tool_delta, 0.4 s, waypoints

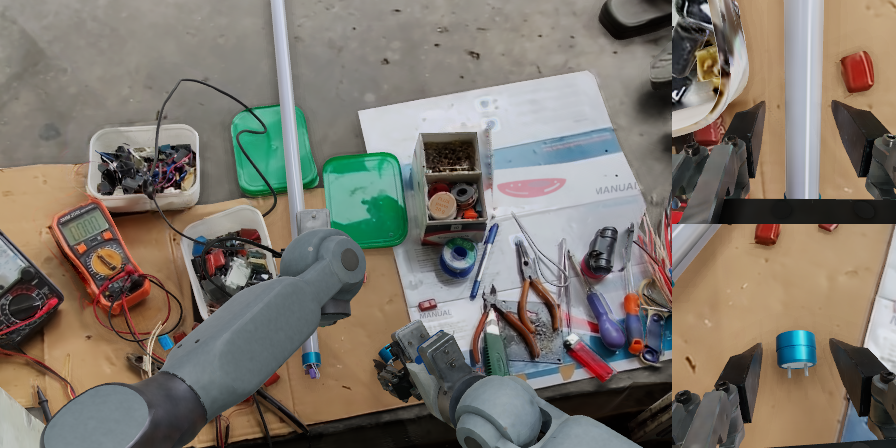R 79 1278 459, -36 76 54, 81 -2 58, 48. L -45 1263 520, -10 97 22, 99 8 10, 46. Camera 1304, 0 89 46, 100 0 0

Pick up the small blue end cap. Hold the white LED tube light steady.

R501498505500500500499 L496501507500499501499
